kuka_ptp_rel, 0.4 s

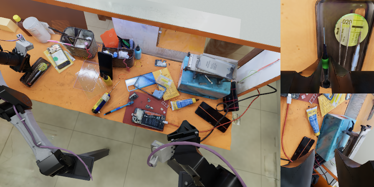R joints 56 56 49 -43 21 -63, 219 -152 200, 64 30 -70, 67 23 71, 36. L joints 41 161 160 -78 20 63, 429 652 23, 36 -14 -92, -39 -92 -1, 13. Camera 154 1 774, 28 4 -96, 15 -99 0

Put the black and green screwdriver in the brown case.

R: GRIP(36.0)
L: PTP_REL {A1 -0.07, A2 -0.18, A3 -0.48, A4 0.32, A5 -0.20, A6 -0.22}
L: GRIP(0.0)
